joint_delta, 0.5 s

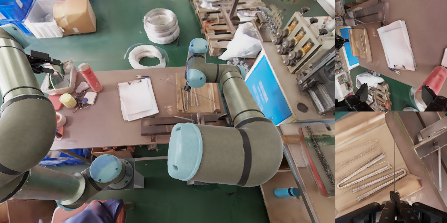R joints 81 -99 122 -114 -89 -70, 415 -168 174, 1 2 -100, -87 49 0, 1. L joints 124 -87 88 -80 -135 39, 427 459 381, 26 -66 -70, 11 74 -66, 88. Camera -118 -20 935, 46 -2 -89, -6 -100 0

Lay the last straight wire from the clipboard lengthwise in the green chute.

R255471525497509568499
